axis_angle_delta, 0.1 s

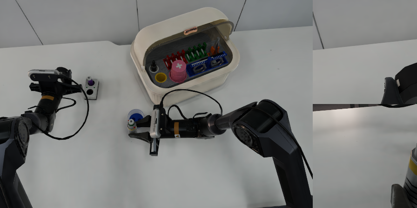R 318 82 81, 17 95 -27, 98 -18 -1, 29. L 542 310 105, 94 -14 -31, -14 -99 0, 40. Camera 9 43 896, 43 -5 -90, -11 -99 0

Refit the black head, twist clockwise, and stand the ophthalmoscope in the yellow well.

right position: 0.0 0.0 0.0; gripper: 1.9
left position: -3.6 -4.4 3.2; rotation: 0.82 0.22 -0.53 1.9; gripper: 3.0
